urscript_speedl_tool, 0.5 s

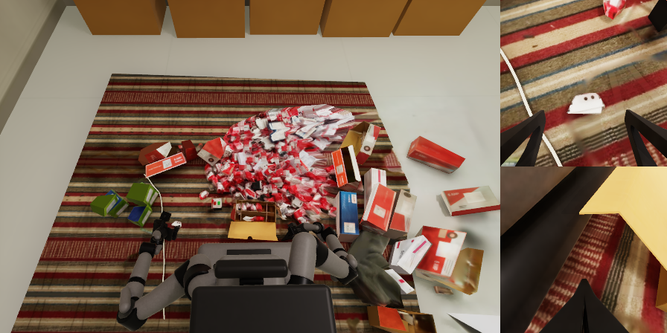R 182 1399 324, -81 48 -34, -38 1 92, 0. L -393 1370 395, 23 74 63, 94 0 -35, 80. Camera 1460, 1 88 47, 100 -1 0

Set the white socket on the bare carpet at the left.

speedl(in_tool([0.000, 0.000, 0.000, 0.00, 0.00, 0.00]), a=5) # right
rq_move(255) # right
speedl(in_tool([-0.005, -0.006, -0.001, 0.00, 0.00, 0.00]), a=5) # left
rq_move(29) # left
